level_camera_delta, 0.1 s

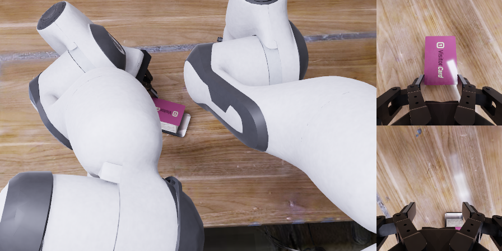R 104 838 412, 0 100 0, -28 0 -96, 74. L -94 935 416, 45 88 -14, -29 0 -96, 50. Camera 1006, 0 93 36, 100 0 0

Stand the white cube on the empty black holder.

R500500500500500500499 L500500500500500500493
